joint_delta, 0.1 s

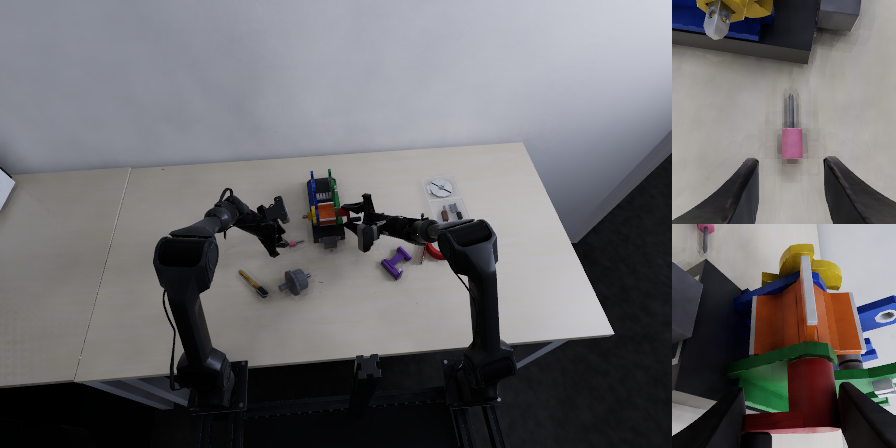R joints 17 132 -67 -57 -50 -39, 451 -17 72, 48 81 -33, 49 7 87, 51. L joints -4 117 -69 -42 44 99, 392 171 54, 15 -47 -87, -95 -30 -1, 37. Camera -173 20 1005, 54 0 -84, -2 -100 -1

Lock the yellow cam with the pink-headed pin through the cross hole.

R500500500500500500459 L488520502486481519501
